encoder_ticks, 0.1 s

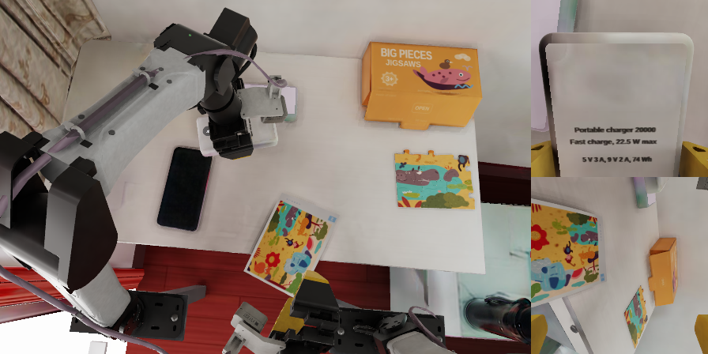R joints 113 90 49 -88 52 55, 66 -64 136, 87 -3 -49, 47 -19 86, 94. L joints -23 112 89 -61 10 52, 351 63 89, 2 -19 -98, -97 -24 3, 74. Camera 97 -7 698, 26 2 -97, 8 -100 0
3337,3072,2607,1049,2645,2673,94,1785,3328,3062,1349,2158,2644,74

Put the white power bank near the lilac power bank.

3419,3163,2585,1044,2665,2749,94,1730,3366,3061,1368,2184,2712,63
